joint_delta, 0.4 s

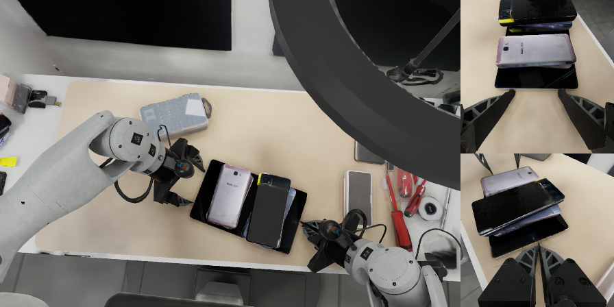R joints -139 -60 100 -124 -10 23 47, 220 -174 11, 38 49 -79, 80 -60 0, 3. L joints 77 -45 -49 -103 12 18 -70, 285 85 11, -10 -50 -86, -98 21 0, 82. Camera 127 -13 836, 28 3 -96, 12 -99 0

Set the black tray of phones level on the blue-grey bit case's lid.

R504497491494500505503499 L501492503494497504498500
